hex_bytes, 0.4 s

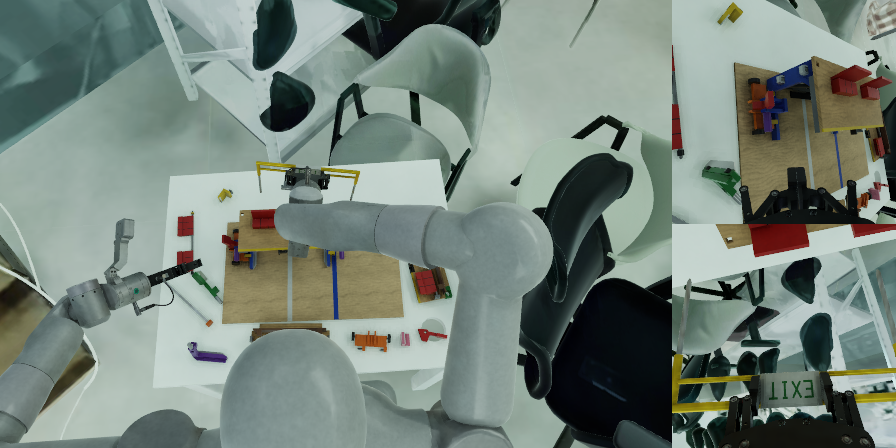R -68 964 539, -3 71 70, -99 -10 5, 56. L -341 1116 382, 59 61 53, 72 -69 -1, 0. Camera 1278, 0 92 40, 100 1 0

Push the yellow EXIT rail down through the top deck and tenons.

9149A681A7FA7FE69EC99800800800800800800FFF
